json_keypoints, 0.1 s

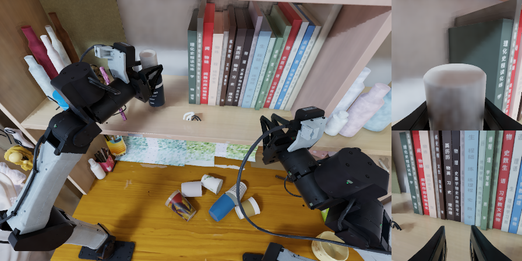R 199 -179 560, 92 37 11, 37 -93 0, 26. L 320 117 611, 85 -51 16, -52 -86 0, 41. Camera -130 -31 868, 67 5 -74, 8 -100 1
{"right": {"points": [88.4, -223.4, 547.5, 190.9, -158.2, 560.4, 207.7, -200.6, 560.5]}, "left": {"points": [218.2, 178.5, 592.5, 303.9, 91.0, 611.3, 335.6, 143.6, 611.1]}}

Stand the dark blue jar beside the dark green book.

{"right": {"points": [88.4, -223.4, 547.5, 191.0, -158.4, 560.4, 207.8, -200.8, 560.5]}, "left": {"points": [238.3, 163.8, 595.2, 333.7, 93.5, 616.6, 344.2, 110.5, 616.5]}}
